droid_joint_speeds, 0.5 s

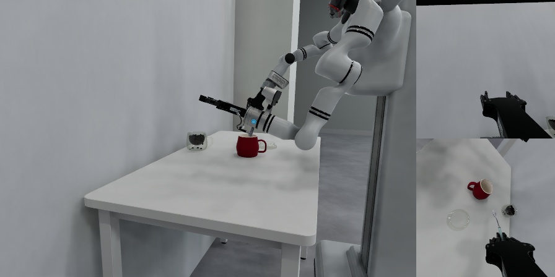R joints 26 66 -130 -89 80 32 -82, 432 -233 156, 50 38 -78, 80 16 58, 10. L joints -25 -120 152 10 -75 86 2, 481 271 249, 95 -7 30, -3 -99 -12, 62. Camera 191 1197 307, 29 -94 -19, -95 -30 0

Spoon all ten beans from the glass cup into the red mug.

[-0.56, 0.20, 0.28, 0.22, 0.79, 0.01, -1.28, 1.00, 0.00, 0.00, 0.00, 0.00, 0.00, 0.00, 0.00, 0.00]
